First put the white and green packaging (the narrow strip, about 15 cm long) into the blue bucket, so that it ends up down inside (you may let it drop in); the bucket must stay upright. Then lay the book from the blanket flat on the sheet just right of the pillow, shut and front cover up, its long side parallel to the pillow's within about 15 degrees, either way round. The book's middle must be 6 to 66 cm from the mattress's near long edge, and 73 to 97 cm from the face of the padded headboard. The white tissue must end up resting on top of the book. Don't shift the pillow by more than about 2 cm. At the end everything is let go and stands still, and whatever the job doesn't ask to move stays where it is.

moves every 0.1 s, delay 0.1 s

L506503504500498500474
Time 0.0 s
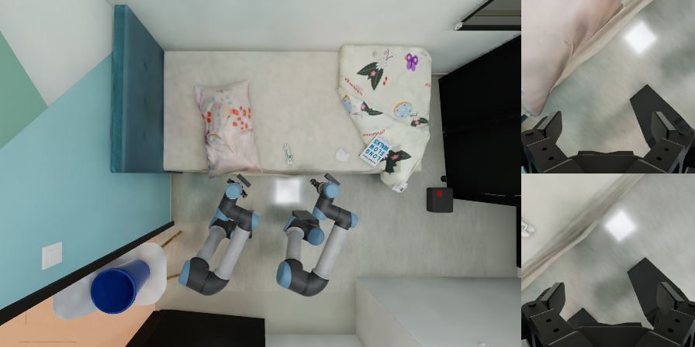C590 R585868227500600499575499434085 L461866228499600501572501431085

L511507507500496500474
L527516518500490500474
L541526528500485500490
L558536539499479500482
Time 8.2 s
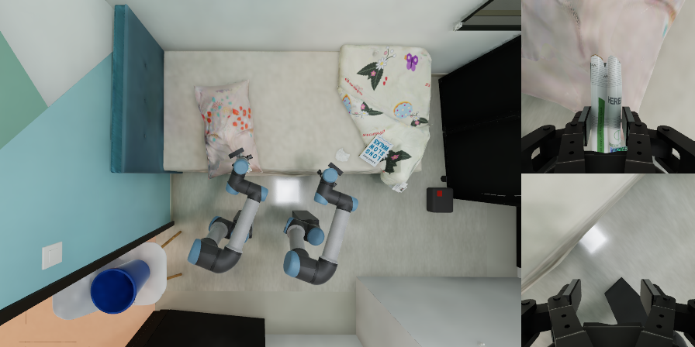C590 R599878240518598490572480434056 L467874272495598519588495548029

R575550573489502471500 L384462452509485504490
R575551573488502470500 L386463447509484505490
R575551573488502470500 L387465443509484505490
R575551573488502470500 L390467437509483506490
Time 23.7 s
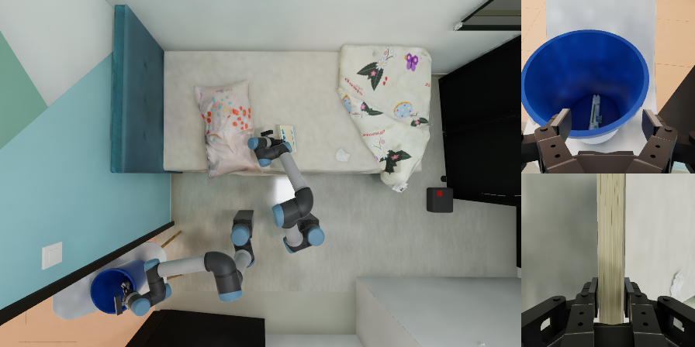C590 R535919304570571511570429510021 L299839080430571492488500599068

hold
R500504499500500500540
R498508499500500500540
R496514499499500501540
R494519498499500502540
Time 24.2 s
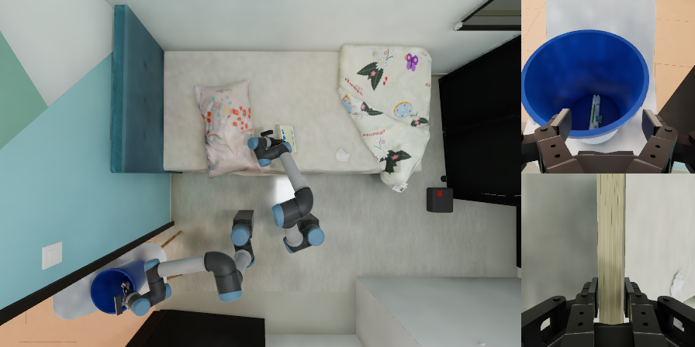C590 R535919304570571511570429510021 L299839080430571492488500599068

R492525498499500505536
R490530497499500507520
R489533497498500508506
R489535497498500509500
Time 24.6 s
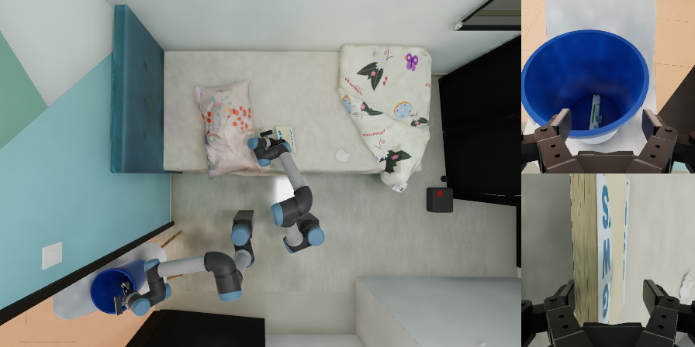C590 R533924304568573510572432511062 L299839080430571492488500599068

R490534497498500508500
R491533497498500506500
R489527496499500505500
R486521496499500503500
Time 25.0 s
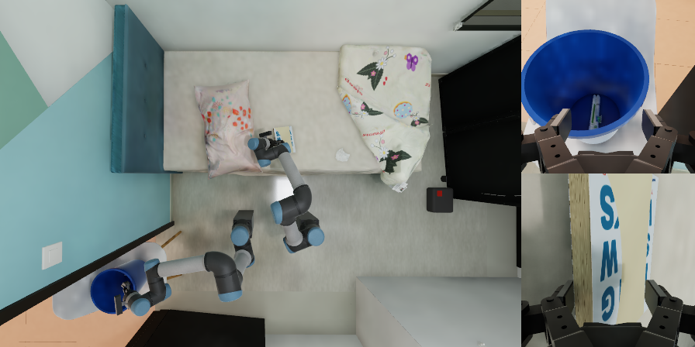C590 R530931304563577510577437511064 L299839080430571492488500599068

R482511495
R478503495
R481486496
R485471497
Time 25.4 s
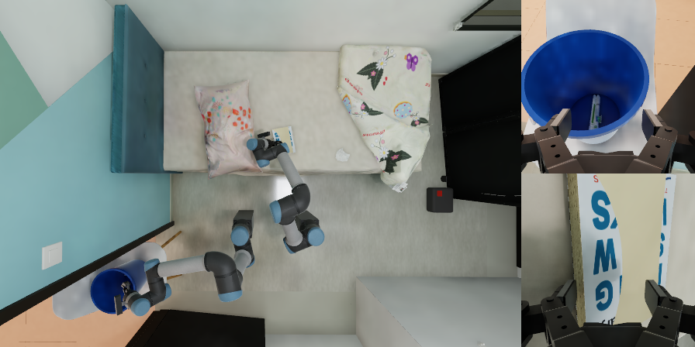C590 R526934303561579509578438512064 L299839080430571492488500599068

R490467497
R493466498
R496474499
R497482499
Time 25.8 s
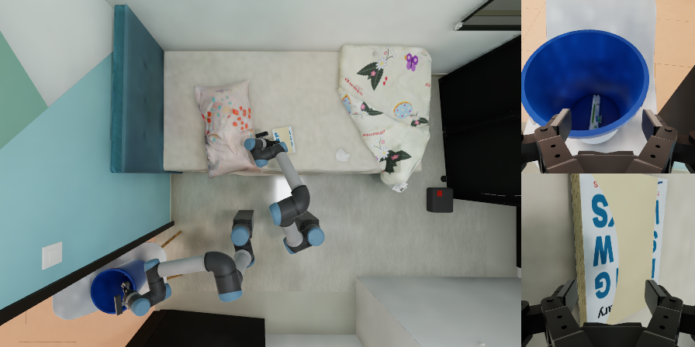C590 R524928302561578509578438512064 L299839080430571492488500599068

R498489500
R499493500
R499495500
R499496500
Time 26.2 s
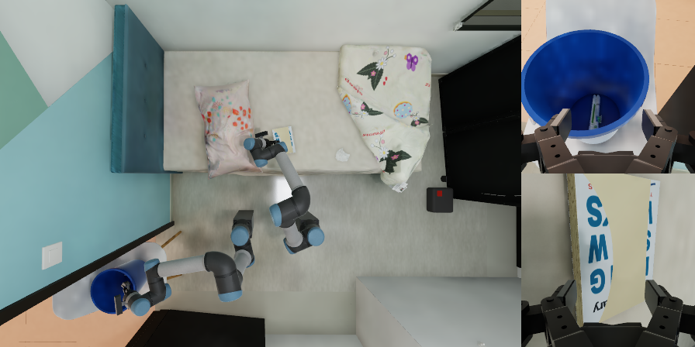C590 R523925302561578509578438512064 L299839080430571492488500599068

R499497500
R500498500
hold
hold
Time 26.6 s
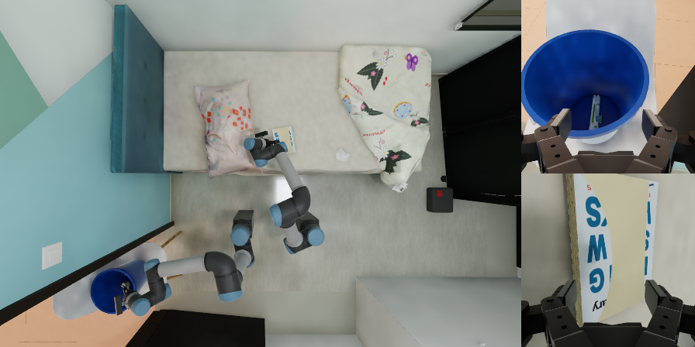C590 R523925302561579509578438512064 L299839080430571492488500599068

hold
hold
hold
R508502498499498501521
R515502497499497502521
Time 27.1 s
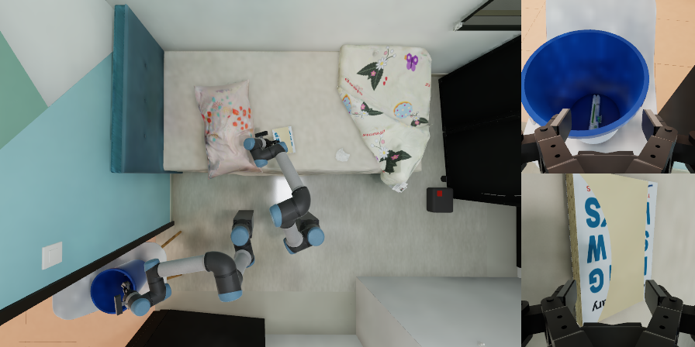C590 R523924302561579509578438512064 L299839080430571492488500599068

R535502494497493504521
R554502491495490506521
R576502487494487509508
R591503484492484511500
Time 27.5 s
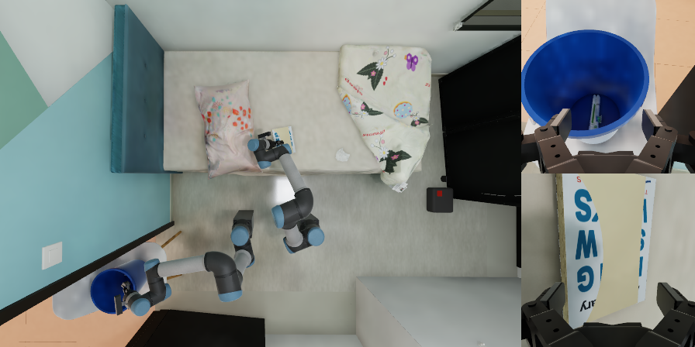C590 R530925301558581511579441517085 L299839080430571492488500599068

R602503482491482512500
R608503480491480513500
R610503479491479513500
R612503479491479513500
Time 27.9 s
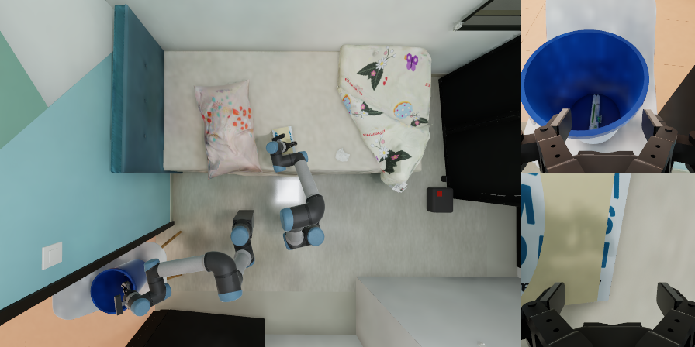C590 R553925298548587512581451532085 L299839080430571492488500599068

R612503479491478514500
R612503479491478514500
R612503478491478514500
R612503478491478514500
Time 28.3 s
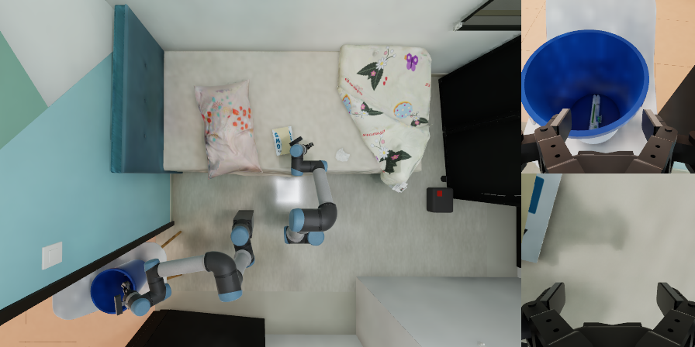C590 R580926293535593513578464550085 L299839080430571492488500599068

R612503478491479514500
R612503478490479514500
R612503478490479514500
R611503477490479514500
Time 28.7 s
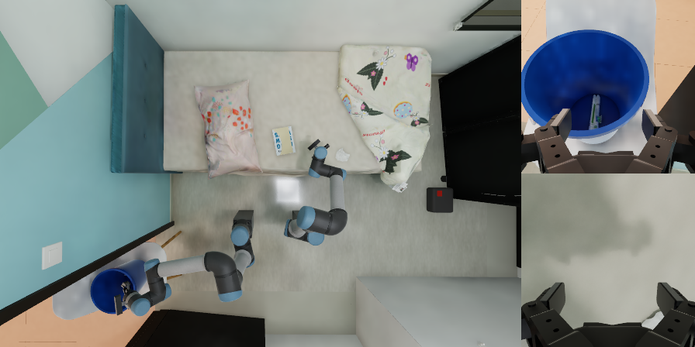C590 R603926289523597511572475564085 L299839080430571492488500599068

R609503478491480514500
R606502479492480513500
R594503482493483512500
R582503484493485510500
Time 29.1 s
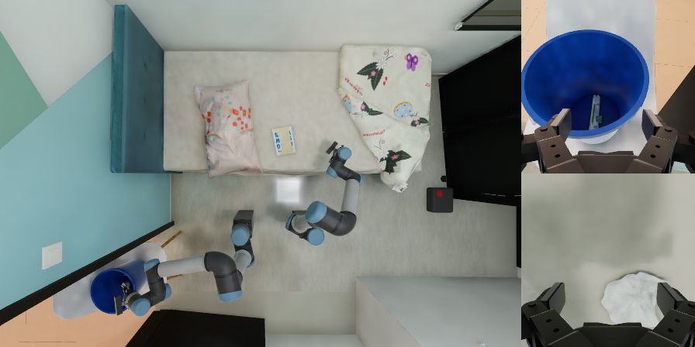C590 R632927283509599505561490579085 L299839080430571492488500599068

R563503487495489508500
R548503490496492506500
R532503493497495504500
R520503496498497503500
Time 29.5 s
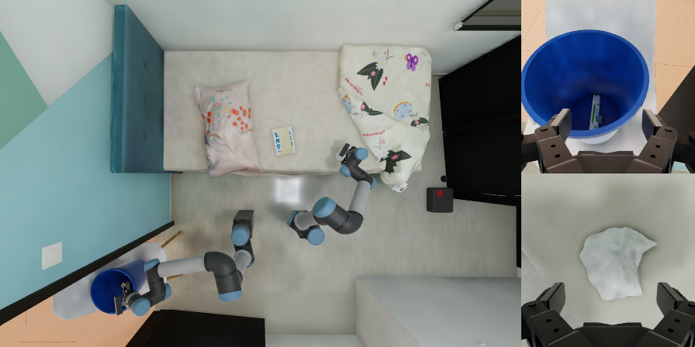C590 R649927280502600502552498585085 L299839080430571492488500599068

R511503498
R506503499
R503502499
R502502499
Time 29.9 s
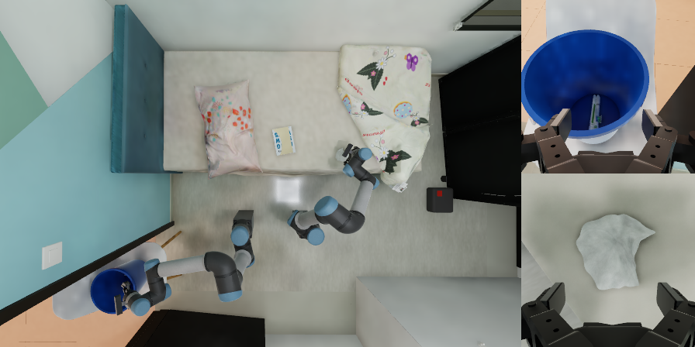C590 R652927279500600501551499586085 L299839080430571492488500599068

R502502499
R501502499
hold
hold
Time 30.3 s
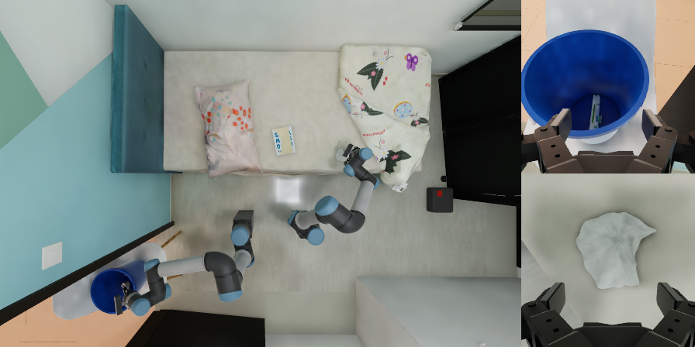C590 R653927279500600500550500586085 L299839080430571492488500599068

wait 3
R498506502500497500500
R496513503500495500500
R493526504500492500500
R490537505500489500500
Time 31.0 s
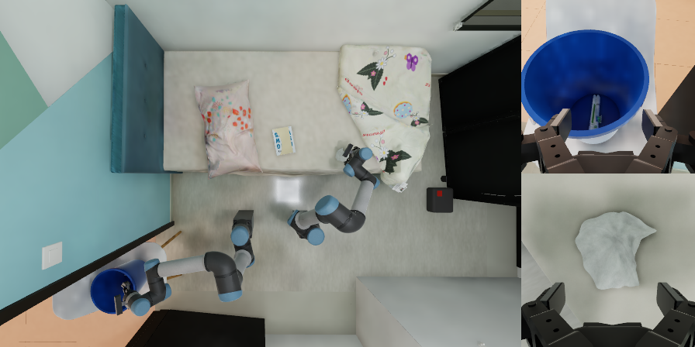C590 R653928279500600500550500587085 L299839080430571492488500599068

R491540504500491500500
R492539503500493500500
R494534501500495500500
R495529500
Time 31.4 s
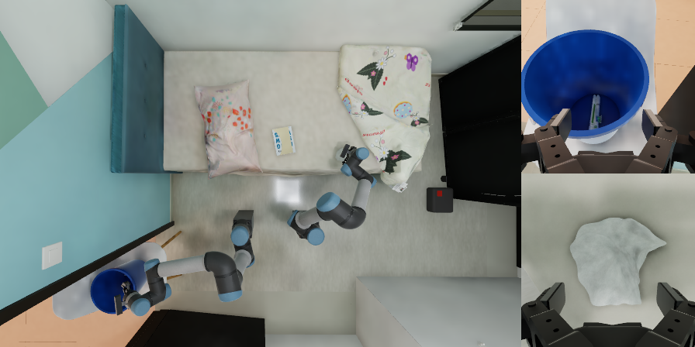C590 R651937280500600500543500590085 L299839080430571492488500599068

R496523500
R496519500
R497513500
R497509500
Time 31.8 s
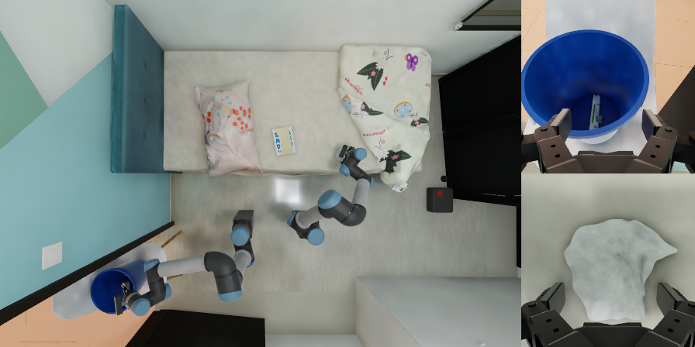C590 R651943280500600500541500591085 L299839080430571492488500599068

R497506499
R497504499
R497502499
R498501500
